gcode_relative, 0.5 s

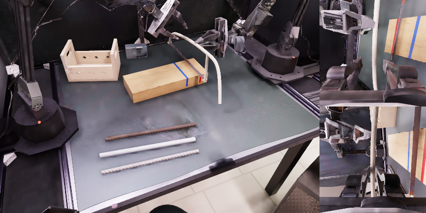R 84 -118 162, -3 100 -5, -11 -6 -99, 11. L 166 -83 179, -9 -73 -68, -15 69 -71, 42. Camera -619 305 596, 68 -26 -68, -36 -93 -1

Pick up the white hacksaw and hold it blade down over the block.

T1 G91 G1 X-0.6 Y-0.4 Z-4.6 A0.0 B0.0 C0.0 S0.0
T2 G91 G1 X-1.5 Y-16.5 Z-19.0 A0.0 B0.0 C0.0 S40.7
